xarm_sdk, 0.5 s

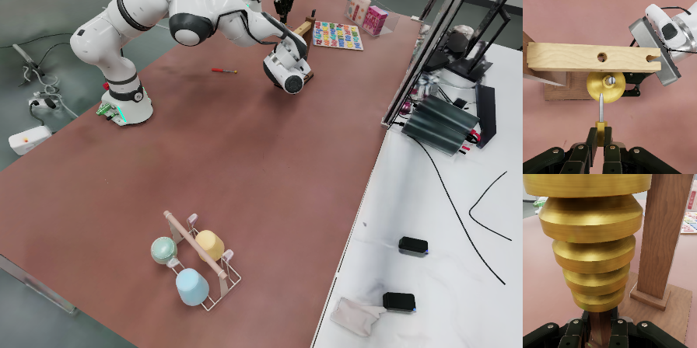R 461 32 65, -37 83 -41, 91 41 0, 23. L 399 53 280, 17 -19 -97, -13 -98 17, 13. Camera 848 -1136 859, -22 56 -80, 89 45 7
right.set_servo_cartesian([460.6, 31.5, 65.0, 179.6, -65.9, 114.3])
right.set_gripper_position(220)
left.set_servo_cartesian([399.2, 52.7, 280.3, 170.3, -11.3, -5.6])
left.set_gripper_position(122)

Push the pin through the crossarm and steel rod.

right.set_servo_cartesian([460.7, 32.7, 65.4, 179.1, -65.6, 114.7])
right.set_gripper_position(4)
left.set_servo_cartesian([398.6, 52.3, 279.8, 170.2, -11.1, -5.6])
left.set_gripper_position(4)
